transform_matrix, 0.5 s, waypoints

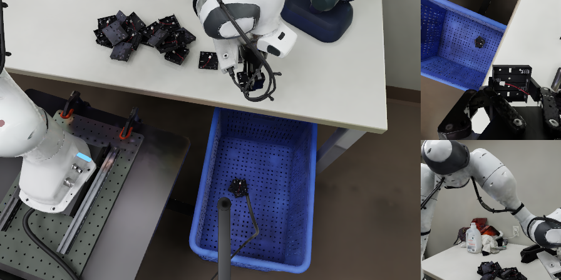R 348 -438 100, -4 -2 -100, 88 48 -5, 58. Camera -152 -481 831, 37 12 -92, 30 -95 0
matrix: -0.477 0.878 -0.040 0.348 0.879 0.476 -0.022 -0.438 -0.001 -0.046 -0.999 0.100; gripper: 0.058

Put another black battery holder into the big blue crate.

matrix: -0.104 0.995 -0.001 0.203 0.995 0.104 -0.001 -0.504 0.000 -0.001 -1.000 0.114; gripper: 0.018
